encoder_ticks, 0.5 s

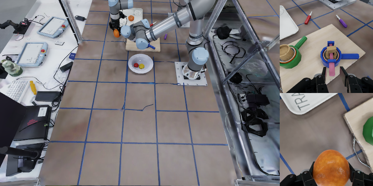R joints 107 -50 75 -116 -90 -223, 664 -39 64, -1 0 -100, -87 50 1, 63. L joints -88 -106 -109 -82 59 -224, 431 120 124, -39 -55 -74, -81 58 0, 30. Camera 462 1122 1000, -2 -48 -88, -100 -1 3
3262,1481,2904,727,1022,-489,63,1051,841,804,1115,2717,-505,30

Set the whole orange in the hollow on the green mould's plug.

3300,1286,3110,713,1021,-451,22,1051,841,804,1115,2717,-505,31
